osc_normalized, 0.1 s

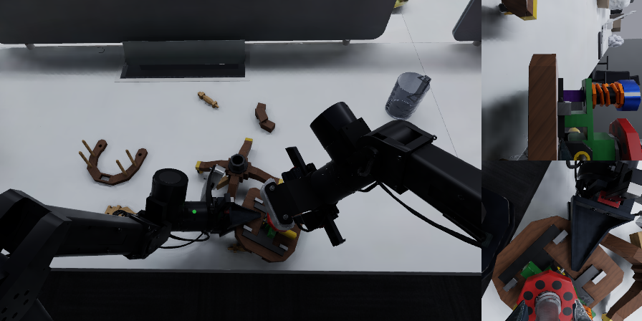R 254 -62 150, -2 55 -83, 90 37 22, 32. L 282 -6 67, 14 -93 -33, -6 -34 94, 12. Camera 4 4 707, 54 2 -84, -1 -100 -3

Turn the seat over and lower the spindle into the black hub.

[0.002, 0.000, 0.002, 0.000, 0.000, 0.000, 0.26, 0.000, 0.000, 0.000, 0.000, 0.000, 0.000, 1.00]
